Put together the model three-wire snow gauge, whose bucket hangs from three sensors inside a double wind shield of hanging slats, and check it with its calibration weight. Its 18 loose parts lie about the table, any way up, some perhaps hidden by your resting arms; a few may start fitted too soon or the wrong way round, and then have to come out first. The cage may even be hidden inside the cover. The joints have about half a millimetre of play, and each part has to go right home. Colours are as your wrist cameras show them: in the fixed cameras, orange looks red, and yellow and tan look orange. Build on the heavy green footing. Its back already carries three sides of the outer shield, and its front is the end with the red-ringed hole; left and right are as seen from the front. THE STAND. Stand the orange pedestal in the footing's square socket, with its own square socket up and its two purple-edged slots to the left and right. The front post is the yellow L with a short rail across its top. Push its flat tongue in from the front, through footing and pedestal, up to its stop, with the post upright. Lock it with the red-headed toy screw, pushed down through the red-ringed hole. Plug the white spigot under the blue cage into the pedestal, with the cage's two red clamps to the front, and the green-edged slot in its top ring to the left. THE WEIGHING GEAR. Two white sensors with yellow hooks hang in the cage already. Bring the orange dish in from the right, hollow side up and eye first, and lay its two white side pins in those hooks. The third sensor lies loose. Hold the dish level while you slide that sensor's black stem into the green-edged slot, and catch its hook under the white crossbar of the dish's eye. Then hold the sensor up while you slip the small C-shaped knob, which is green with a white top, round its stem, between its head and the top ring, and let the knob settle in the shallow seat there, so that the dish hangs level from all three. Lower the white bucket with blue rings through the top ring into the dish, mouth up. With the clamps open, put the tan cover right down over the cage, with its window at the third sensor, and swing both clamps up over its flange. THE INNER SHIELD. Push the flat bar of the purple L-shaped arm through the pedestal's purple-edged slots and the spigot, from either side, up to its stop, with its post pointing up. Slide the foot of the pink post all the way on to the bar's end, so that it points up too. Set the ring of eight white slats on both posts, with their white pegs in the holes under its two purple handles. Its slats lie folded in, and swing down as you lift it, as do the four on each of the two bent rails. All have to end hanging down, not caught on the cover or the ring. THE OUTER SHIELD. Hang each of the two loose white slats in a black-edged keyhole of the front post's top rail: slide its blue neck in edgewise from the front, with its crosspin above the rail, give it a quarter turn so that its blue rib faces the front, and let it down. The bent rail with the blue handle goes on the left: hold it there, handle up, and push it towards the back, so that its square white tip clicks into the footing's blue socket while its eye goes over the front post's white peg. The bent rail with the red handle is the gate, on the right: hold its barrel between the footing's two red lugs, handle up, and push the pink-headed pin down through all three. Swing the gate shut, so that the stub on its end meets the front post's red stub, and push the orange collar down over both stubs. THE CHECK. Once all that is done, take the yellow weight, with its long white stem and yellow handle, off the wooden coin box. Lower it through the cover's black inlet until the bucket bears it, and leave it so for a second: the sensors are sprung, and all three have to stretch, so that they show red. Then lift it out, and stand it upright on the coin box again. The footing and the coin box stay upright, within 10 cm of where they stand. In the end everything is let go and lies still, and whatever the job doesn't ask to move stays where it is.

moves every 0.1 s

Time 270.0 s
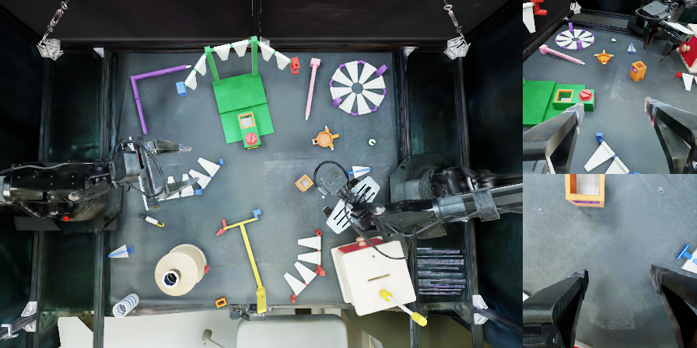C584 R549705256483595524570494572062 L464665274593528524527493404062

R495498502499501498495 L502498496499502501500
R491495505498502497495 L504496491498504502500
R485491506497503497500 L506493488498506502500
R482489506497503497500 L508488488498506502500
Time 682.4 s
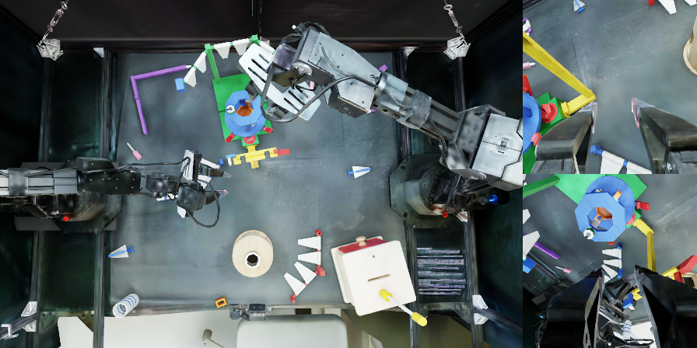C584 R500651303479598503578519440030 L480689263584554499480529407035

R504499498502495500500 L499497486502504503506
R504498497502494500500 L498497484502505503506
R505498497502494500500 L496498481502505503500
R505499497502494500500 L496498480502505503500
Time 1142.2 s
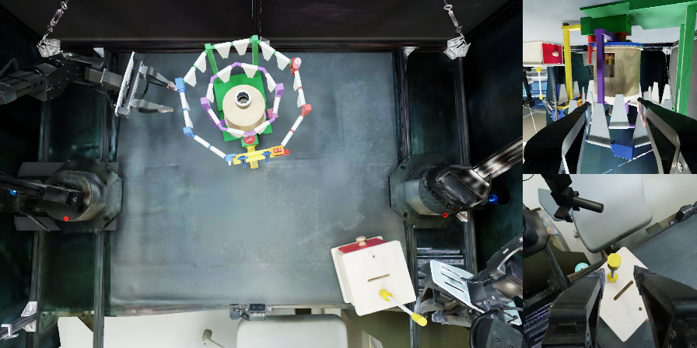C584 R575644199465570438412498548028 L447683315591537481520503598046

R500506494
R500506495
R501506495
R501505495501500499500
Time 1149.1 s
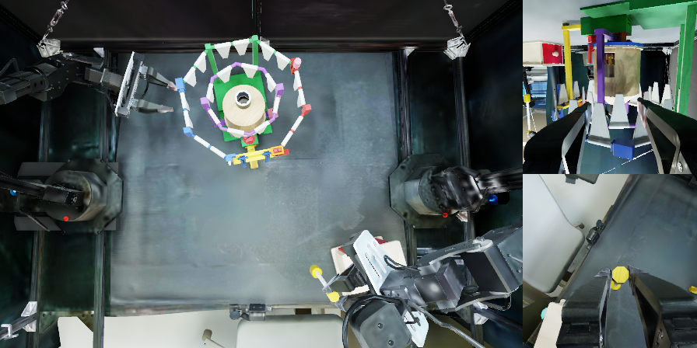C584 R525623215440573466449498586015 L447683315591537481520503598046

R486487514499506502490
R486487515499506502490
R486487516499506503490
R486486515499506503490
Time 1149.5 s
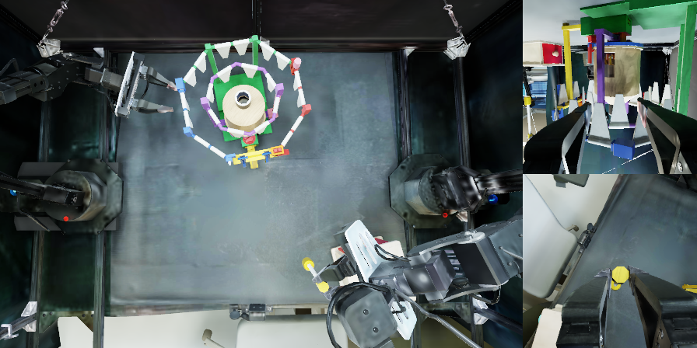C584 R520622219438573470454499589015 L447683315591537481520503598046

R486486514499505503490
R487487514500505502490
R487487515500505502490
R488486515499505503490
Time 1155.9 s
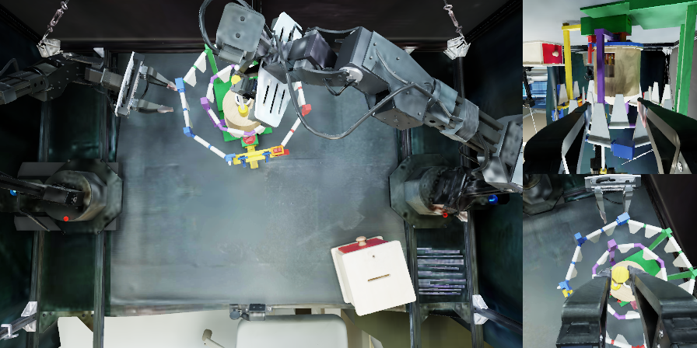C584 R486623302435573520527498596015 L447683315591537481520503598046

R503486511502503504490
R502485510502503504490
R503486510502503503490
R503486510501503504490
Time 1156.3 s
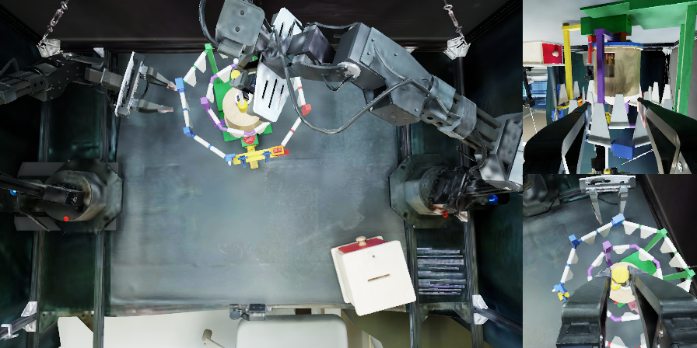C584 R486623304435573521529498596015 L447683315591537481520503598046

R503484509502502504490
R503486510502502504490
R503485509502502504490
R503485509501502504490
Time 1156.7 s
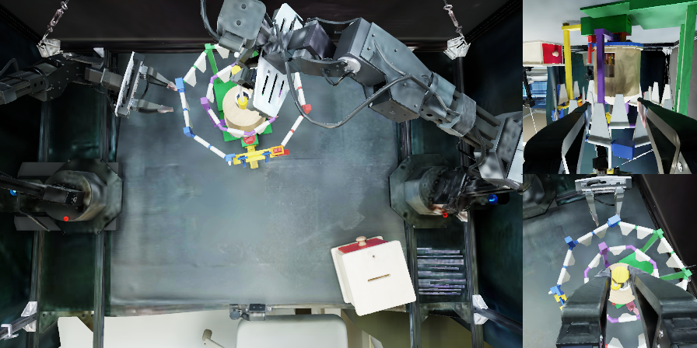C584 R486623306435573522530498595015 L447683315591537481520503598046

R503486508501502503490
R503486509502502503490
R503486508502502503490
R503487509502502503490
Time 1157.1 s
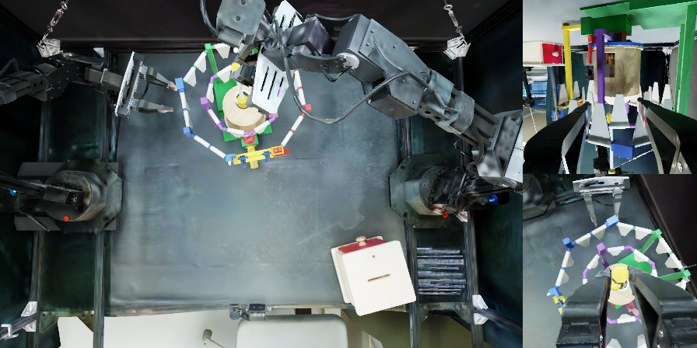C584 R485623307435573522531499595015 L447683315591537481520503598046

R504487510502503503490
R504486510502503503490
R504487509502502503490
R504487507502502503490
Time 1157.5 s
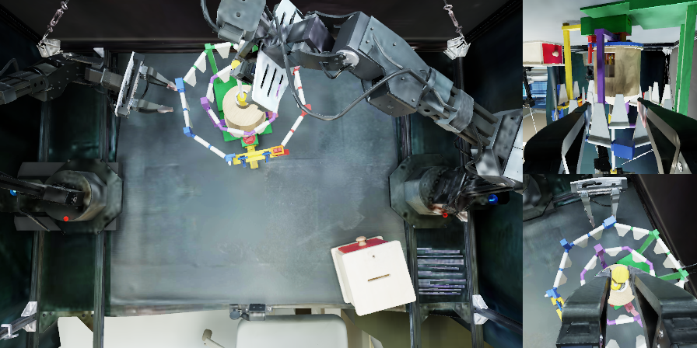C584 R486623309435573523532499595015 L447683315591537481520503598046

R504487507502502503490
R503487505502501503490
R503487505502501503490
R502487503502501503490
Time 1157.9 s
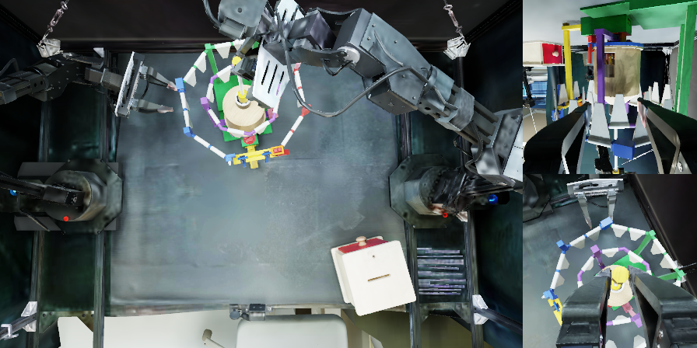C584 R486623310435572524533498594015 L447683315591537481520503598046

R502488501501501503490
R502491500
R502492499
R502494499
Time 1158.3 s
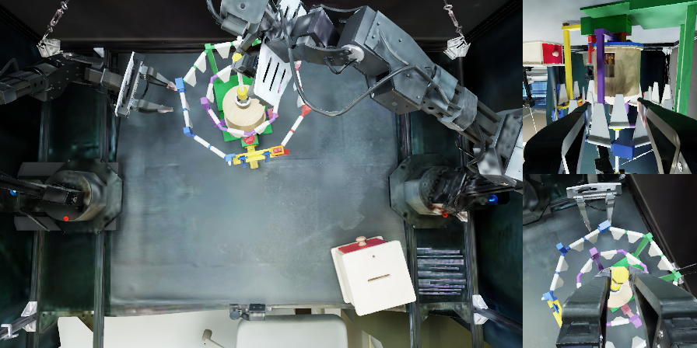C584 R486621311434571525533498594015 L447683315591537481520503598046

R501496499
hold
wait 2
R500501500
R501503500
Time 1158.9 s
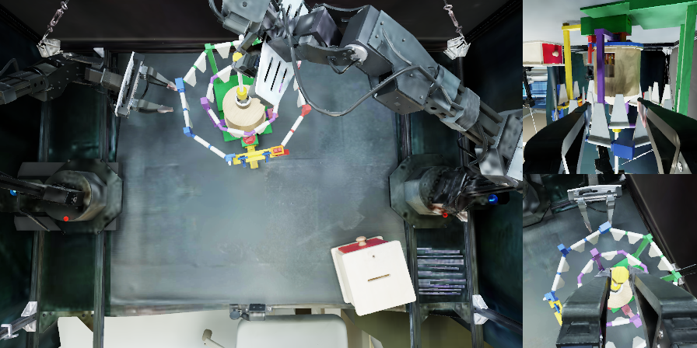C584 R486620310433570525533498594015 L447683315591537481520503598046

R501505500
R501507500
R501511500
R501511500499500497490
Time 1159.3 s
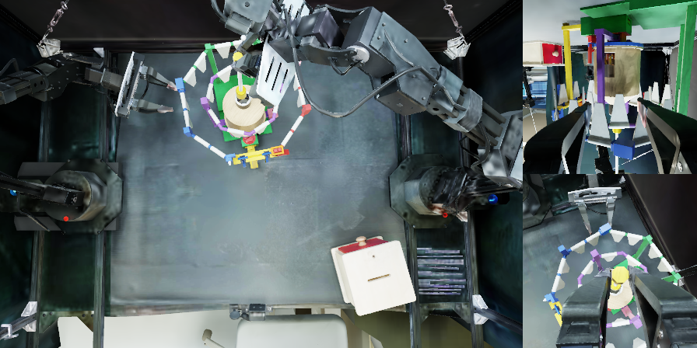C584 R486620310433570525533498594015 L447683315591537481520503598046

R501511500
R501511500
R500510501
R500510500
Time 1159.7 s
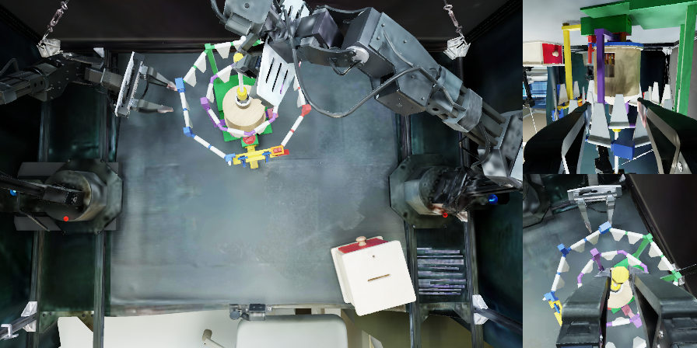C584 R487621310433570525533498594015 L447683315591537481520503598046

R500509500
R500510500
R500509500
R500507500
R500505500
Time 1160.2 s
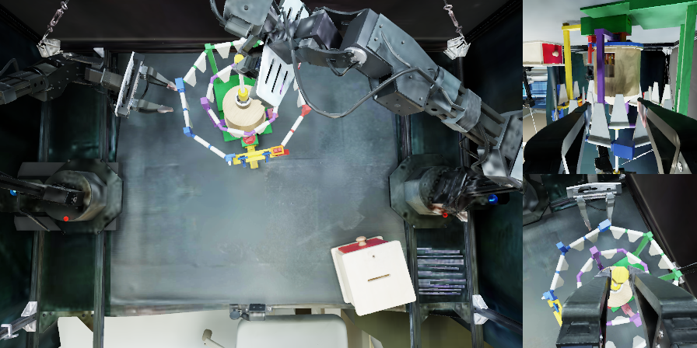C584 R487622310434571525533498594015 L447683315591537481520503598046

R500504500
R499502500
hold
R499502500
R499502500
R499502500
R499502500
R499502500
hold
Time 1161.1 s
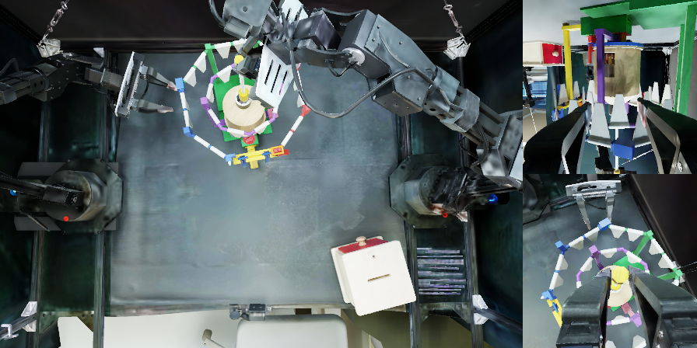C584 R487623310435571525533498594015 L447683315591537481520503598046

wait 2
R500502500
R500504500
R500504500
R500503500
R500501499
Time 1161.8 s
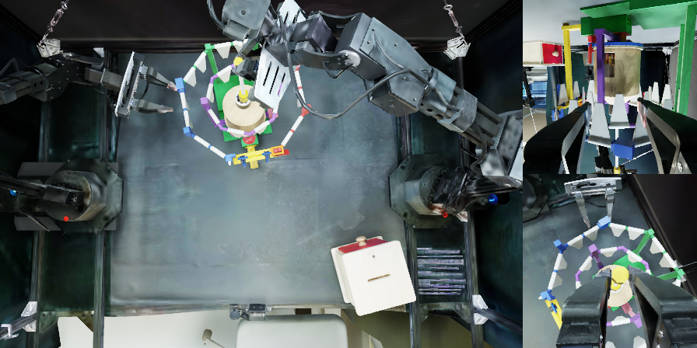C584 R486625311435572524534498594015 L447683315591537481520503598046

R501501499
R501501499
R501499499
R501498499
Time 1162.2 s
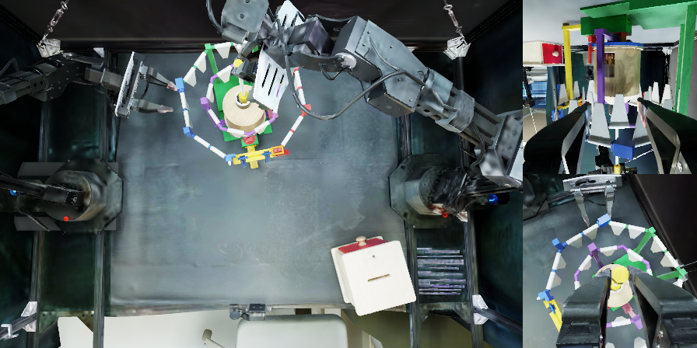C584 R486627311435572524534498594015 L447683315591537481520503598046

R502498498
R502499498
R502498498
R502495498
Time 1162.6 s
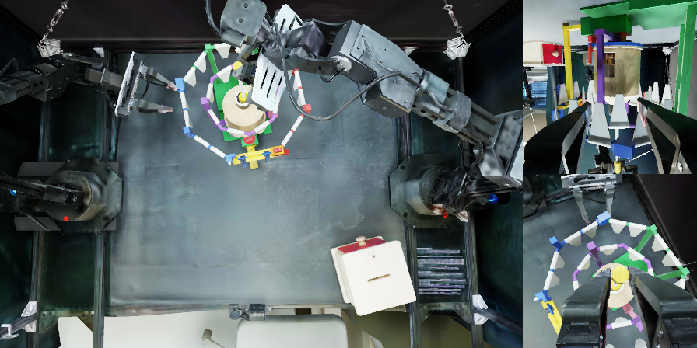C584 R486630311436573524534498594015 L447683315591537481520503598046

R502494498
R503494497
R503494497
R503494497
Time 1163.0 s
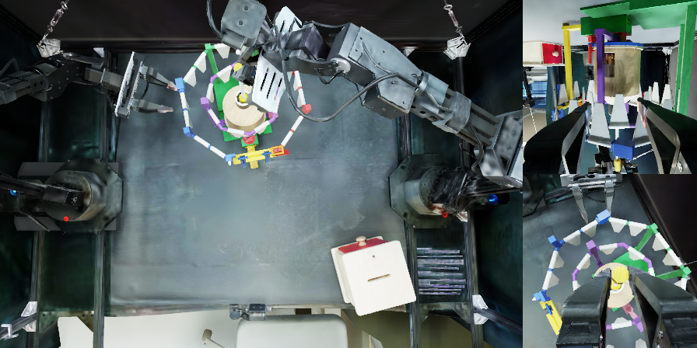C584 R486631311436573524534499594015 L447683315591537481520503598046

R502494497
R502494497
R502496497
R502496497
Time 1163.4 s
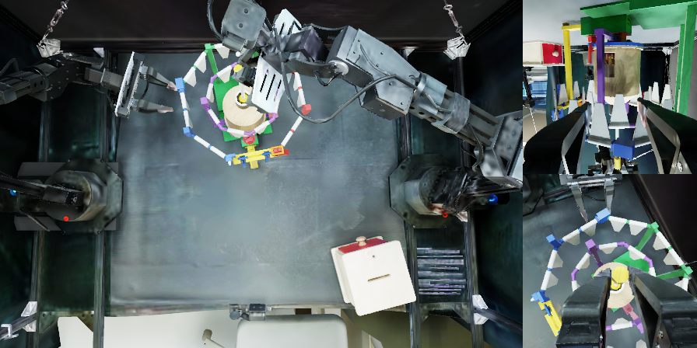C584 R486632311436573524534499594015 L447683315591537481520503598046

R503494497
R502493497
R502494498
R502494498
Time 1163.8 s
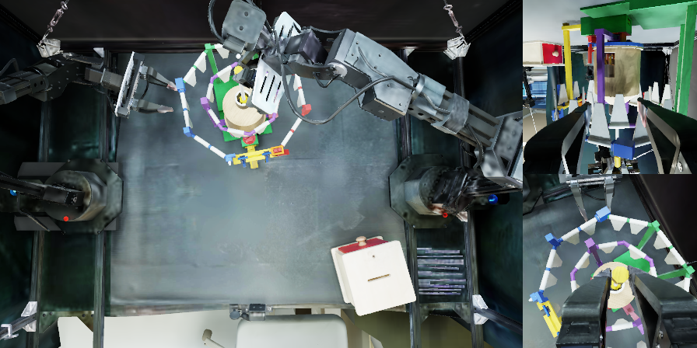C584 R486634311436573524534499594015 L447683315591537481520503598046

R503494497
R503495497
R502494497
R502494498
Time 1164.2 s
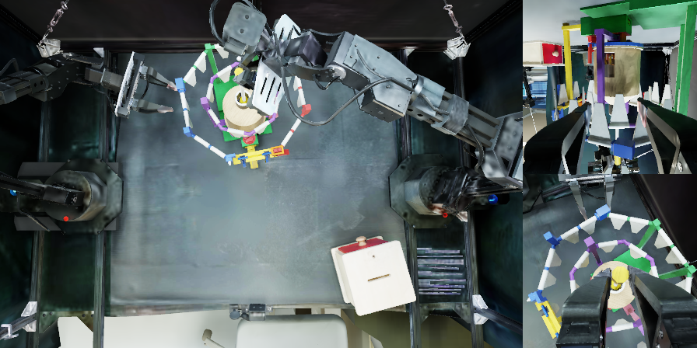C584 R486635311436573524534499594015 L447683315591537481520503598046

R502494498
R502494498
R502495498
R502495497
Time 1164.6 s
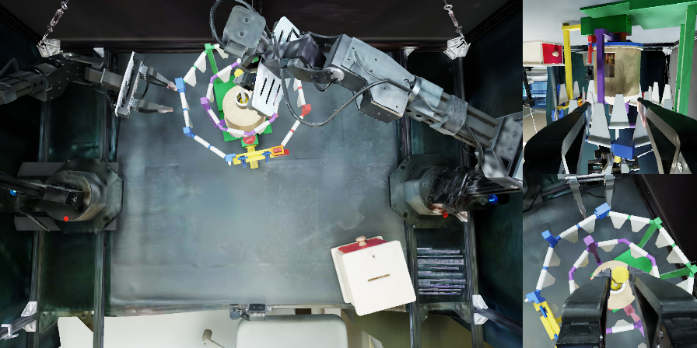C584 R486637311436573524534499594015 L447683315591537481520503598046

R503494497
R502494497
R502494498
R502494498
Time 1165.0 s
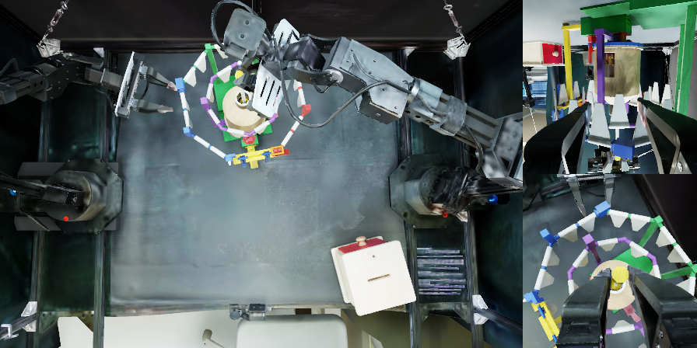C584 R486638311436573524534499594015 L447683315591537481520503598046

R502494498
R502494498
R502495498
R502495498
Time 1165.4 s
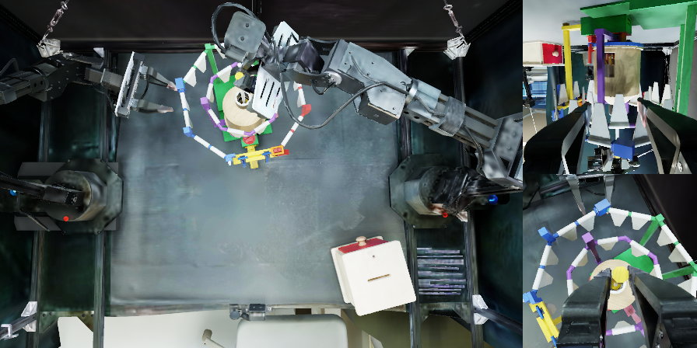C584 R486640311436573524534499594015 L447683315591537481520503598046

R502494498
R502494498
R502494498
R502495498
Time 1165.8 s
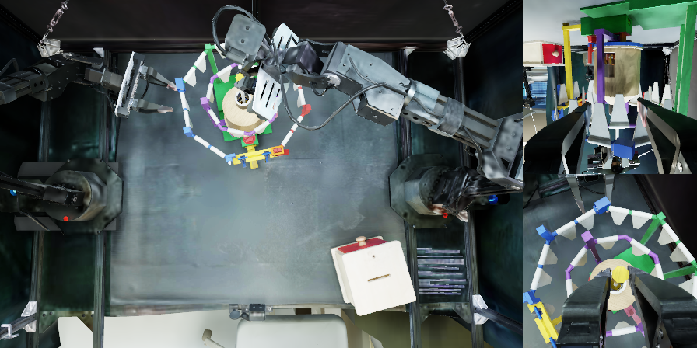C584 R486641311436573524534499594015 L447683315591537481520503598046

R502494498
R502494498
R502495498
R502493498
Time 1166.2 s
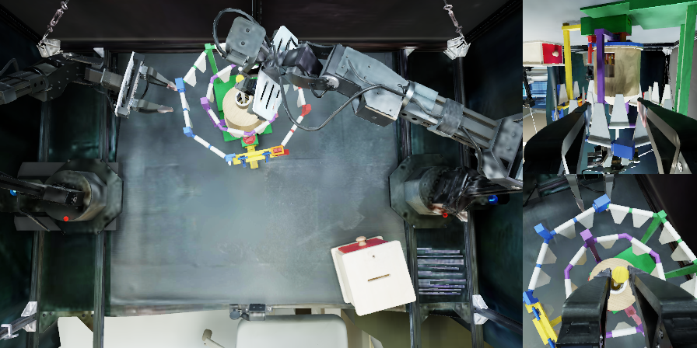C584 R486643311436573524534499594015 L447683315591537481520503598046

R502491498
R502490498
R502490498
R501492498
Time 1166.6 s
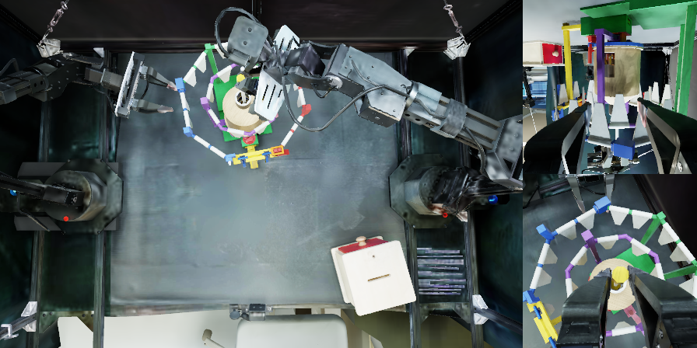C584 R487641311435572525534498594015 L447683315591537481520503598046

R500495499
R500498499
hold
hold
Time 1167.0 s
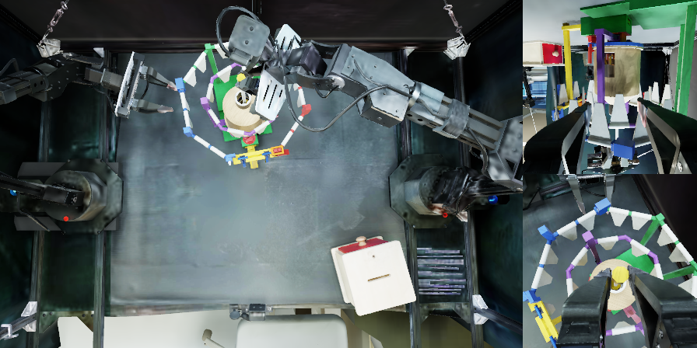C584 R487640310435572525534498594015 L447683315591537481520503598046

hold
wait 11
R500506500
R500512500
R499513500
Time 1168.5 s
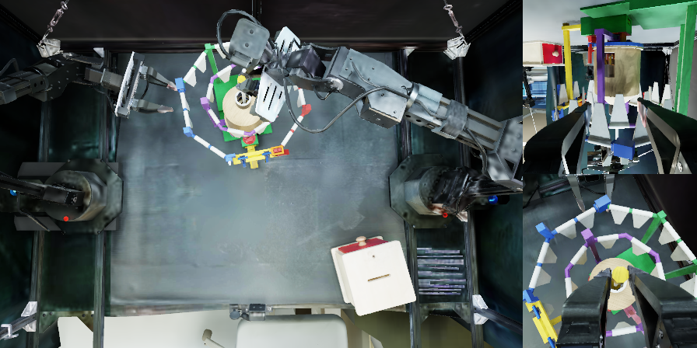C584 R487643310435572525534498594015 L447683315591537481520503598046

R499513500
R500513500
R500514501
R499508500
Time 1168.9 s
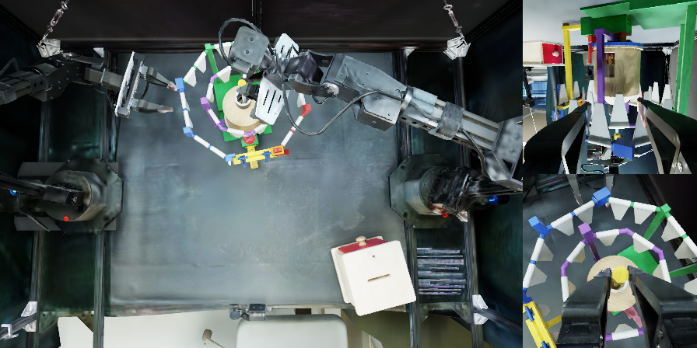C584 R487647310435572525534498594015 L447683315591537481520503598046

R499507500
R499509500
R500510500
R499510500
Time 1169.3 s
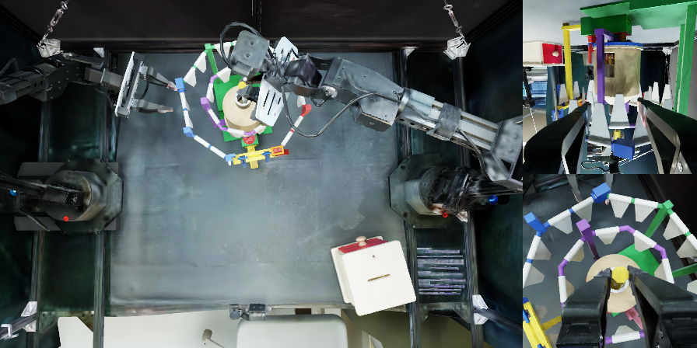C584 R487650310435572525534498594015 L447683315591537481520503598046

R499508500
R499508500
R499509500
R499508500
